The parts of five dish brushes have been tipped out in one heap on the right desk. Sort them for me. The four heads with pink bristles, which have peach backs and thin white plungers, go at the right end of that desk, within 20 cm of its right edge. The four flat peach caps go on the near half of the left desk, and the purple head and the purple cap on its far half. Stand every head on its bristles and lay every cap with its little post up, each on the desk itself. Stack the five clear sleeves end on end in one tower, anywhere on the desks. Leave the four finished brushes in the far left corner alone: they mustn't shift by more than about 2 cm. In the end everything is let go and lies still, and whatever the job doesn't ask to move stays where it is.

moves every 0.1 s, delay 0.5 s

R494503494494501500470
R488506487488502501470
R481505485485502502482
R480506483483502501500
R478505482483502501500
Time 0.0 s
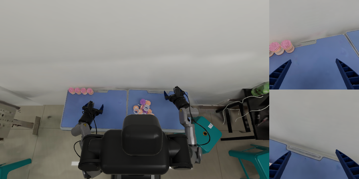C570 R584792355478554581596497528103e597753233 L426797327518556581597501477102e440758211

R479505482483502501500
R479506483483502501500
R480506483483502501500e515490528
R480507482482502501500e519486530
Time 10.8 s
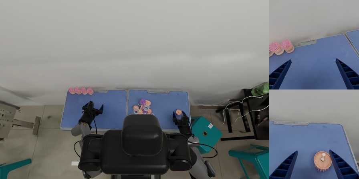C570 R603822315491544589599501510072e606737209 L426797327518556581597501477102e440758211

R467496513492491501500
R467496513492491500500
R466498513491490500500
R466497513492491501500
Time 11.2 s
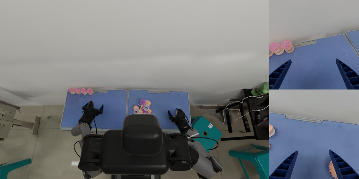C570 R591822318479557580597504523072e614732215 L426797327518556581597501477102e440758211

R468497514492491500500
R465497513491490501500
R467496514492490500500
R469497514492490499500e497501539
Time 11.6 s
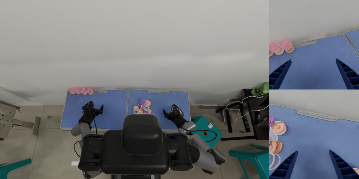C570 R578822322470567568594508533072e619730226 L426797327518556581597501477102e440758211

R467497514491491500500e493503539
R468497514492492501500
R468498514492491500500
R469498514492491500500
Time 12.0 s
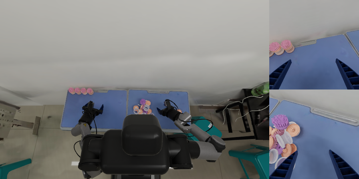C570 R564821326461574554589515543072e622729242 L426797327518556581597501477102e440758211

R470497514493492501500
R482498509496495500500
R486499507497496500500
R486500505495495500500
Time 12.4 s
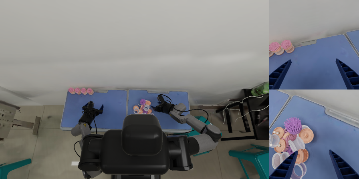C570 R551821330455581538583522551072e619729258 L426797327518556581597501477102e440758211

R484499507496496500500
R488499506497497500500
R490500503497497500500
R493500503
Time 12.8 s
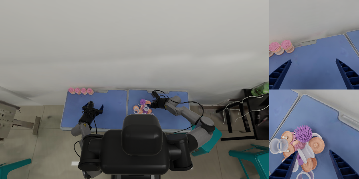C570 R541820333452584527578527556072e612731270 L426797327518556581597501477102e440758211

R492499502499498500500
R493500501498498500500
R493500502498498500500
R494500502498498500500
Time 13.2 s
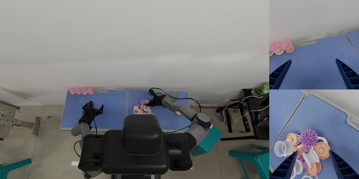C570 R536820335451585519575530559072e608732275 L426797327518556581597501477102e440758211

R496500501
hold
hold
hold
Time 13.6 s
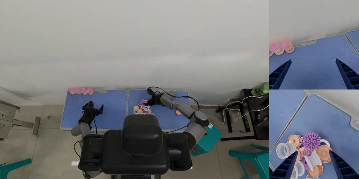C570 R533820336450585516574532560072e605732278 L426797327518556581597501477102e440758211

R493500491503498497500
R486499483505496494500
R477498474507494492500
R476498472508494490500
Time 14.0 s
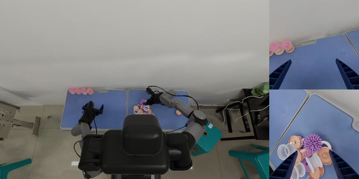C570 R532820337450586514573533560072e604733279 L426797327518556581597501477102e440758211

R480498478505495495500
R481498479505495495500
R485500480506496492500
R478499477505495495500
R487499487502497498500
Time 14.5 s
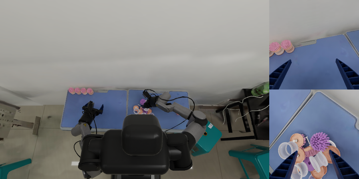C570 R527820331459589521573518565072e604733279 L426797327518556581597501477102e440758211

R491499489501498498500
R492499491503498496500
R489499488503498497500
R491500490502498498500
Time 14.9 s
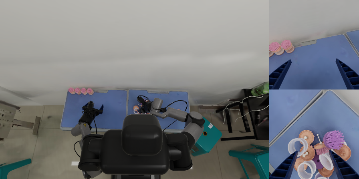C570 R521820323467590526570505571072e601737278 L426797327518556581597501477102e440758211

R493500492501498498500
R494499493502499498500
R494499494
R494500493501499499500
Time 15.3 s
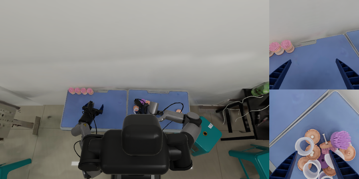C570 R517819319470591529568499573072e598740277 L426797327518556581597501477102e440758211

R496500494501499498500
R496499496
R498499498
hold
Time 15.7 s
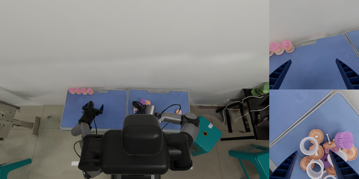C570 R515819316472591531567495574072e595742277 L426797327518556581597501477102e440758211

hold
hold
hold
R497510504
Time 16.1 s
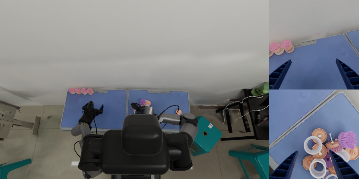C570 R514819314474591532566493575072e593743277 L426797327518556581597501477102e440758211

R494521507
R494521506
R496517505
R497513504
R498510503
R498505501500500500460
R499502500500500500460
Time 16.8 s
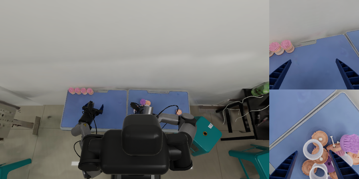C570 R512824316473591532566493575072e591744277 L426797327518556581597501477102e440758211

R500501500500500500460
R500501500500500500460
R500501500500500500460
R500501500500500500460
